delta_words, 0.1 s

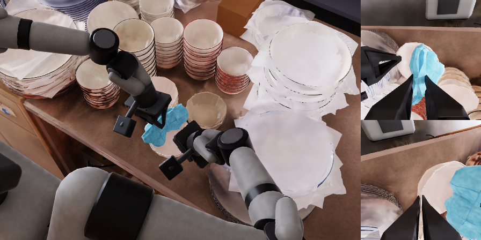R 18 925 463, -30 90 31, -63 -43 65, 3. L -51 876 510, 28 94 -18, -79 34 51, 17. Camera 1066, 0 86 51, 100 0 0

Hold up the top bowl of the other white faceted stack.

R left 4 near 1 ccw 1 close 3 L right 8 down 9 near 5 tipaway 0 close 17
